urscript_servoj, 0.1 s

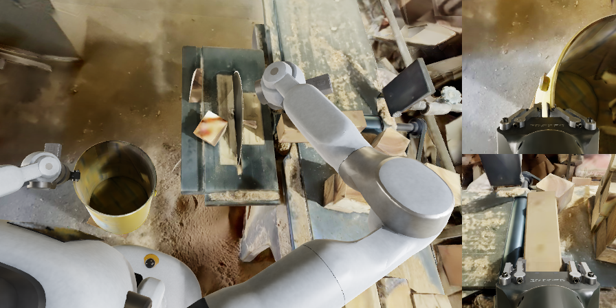R joints -152 -50 95 82 152 28 80, 607 -407 125, 28 -57 -77, -93 -37 -6, 54. L joints 76 -45 4 -86 -89 25 -44, 305 343 -274, 22 10 -97, 34 -94 -2, 8. Camera 76 -183 884, 42 0 -91, 29 -95 13
servoj([-2.6521, -0.8684, 1.6585, 1.4399, 2.6566, 0.4863, 1.4038]) # right
rq_move(121) # right
servoj([1.3300, -0.7910, 0.0753, -1.5095, -1.5497, 0.4314, -0.7710]) # left
rq_move(234) # left

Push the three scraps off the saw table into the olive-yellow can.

servoj([-2.6434, -0.8693, 1.6586, 1.4376, 2.6485, 0.4858, 1.4010]) # right
rq_move(192) # right
servoj([1.3177, -0.7836, 0.0793, -1.5182, -1.5563, 0.4216, -0.7633]) # left
rq_move(255) # left
